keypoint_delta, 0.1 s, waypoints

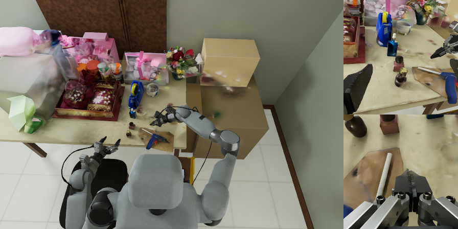R -119 1233 756, -71 70 13, 29 12 95, 4. L -324 1091 570, 34 27 90, 93 -22 -28, 92. Camera 1284, 2 83 56, 100 -2 0

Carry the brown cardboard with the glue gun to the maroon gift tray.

R518488484487483507486485498 L519516495497492498524510491
